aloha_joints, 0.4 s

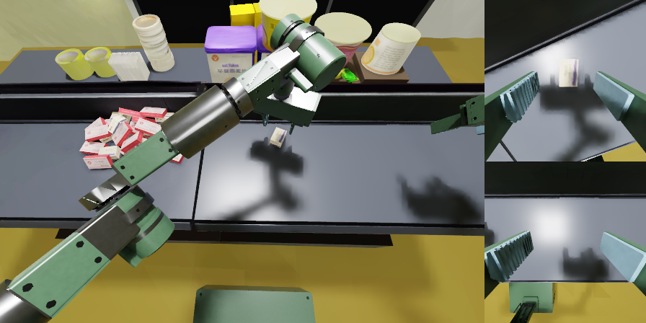R joints 165 -59 -110 -91 49 132 25, 624 -408 191, 37 0 -93, -1 -100 0, 86. L joints -157 -116 142 -45 -33 92 -33, 713 -53 83, 21 -11 -97, -39 -92 2, 70. Torso joints 572. Base. Head 14 41. Camera 365 33 520, 46 3 -89, 2 -100 -2
[-2.739, -2.025, 2.475, -0.781, -0.574, 1.608, -0.574, 0.82, 2.884, -1.023, -1.919, -1.596, 0.861, 2.298, 0.429, 1.00, 0.572, 0.000, 0.000, 0.000, 0.245, 0.712]

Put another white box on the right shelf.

[-2.741, -1.886, 2.428, -1.075, -0.616, 1.830, -0.661, 0.81, 2.884, -1.023, -1.919, -1.596, 0.861, 2.298, 0.429, 1.00, 0.572, 0.000, 0.000, 0.000, 0.243, 0.712]
